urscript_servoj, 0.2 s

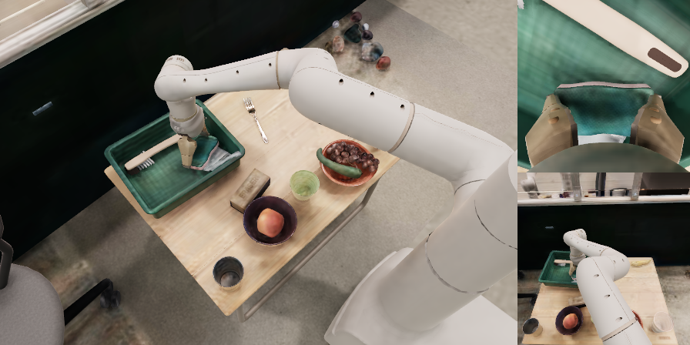R joints 25 77 26 27 -18 85 18, 736 118 30, -18 3 -98, 35 -93 -10, 115. Camera 125 509 1088, 34 -38 -86, -74 -68 0
servoj([0.4386, 1.3417, 0.4574, 0.4799, -0.3166, 1.4792, 0.3066])
rq_move(45)

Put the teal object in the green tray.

servoj([0.4435, 1.3525, 0.4491, 0.4579, -0.3030, 1.4958, 0.2992])
rq_move(2)
